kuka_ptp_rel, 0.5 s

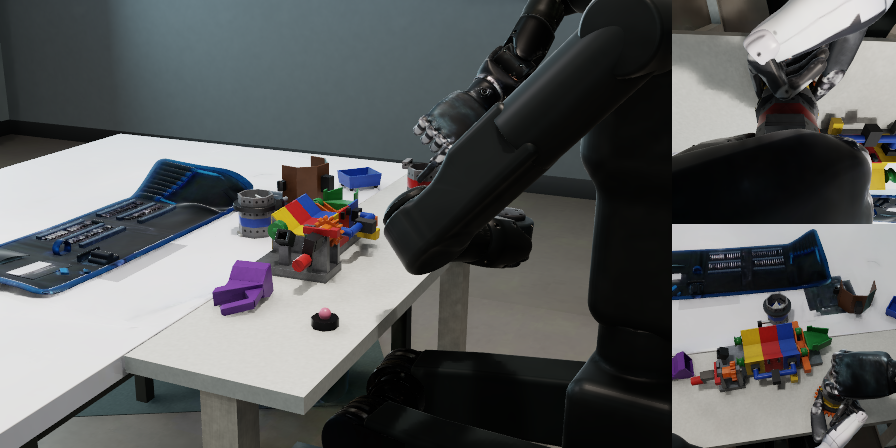R joints -82 -50 111 -27 -54 15 5, 378 -91 111, 35 5 -94, -15 99 0, 55, tips -34 78 169, -36 151 179, -33 94 115, -52 95 113, -70 99 108. L joints -42 11 -97 -1 142 12 -48, 377 -84 40, 98 5 -17, 5 -100 0, 55, tips 3 82 166, 5 155 179, 14 99 111, 32 102 111, 50 107 111. Camera -226 1169 466, 50 -81 -30, -85 -53 0

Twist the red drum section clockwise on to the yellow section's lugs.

R: PTP_REL {A1 8.05, A2 3.32, A3 -9.64, A4 -7.98, A5 -3.81, A6 12.85, A7 23.73}
R: GRIP(11.0)
L: PTP_REL {A1 -0.09, A2 0.17, A3 -0.24, A4 -0.26, A5 -0.25, A6 0.07, A7 0.57}
L: GRIP(10.3)
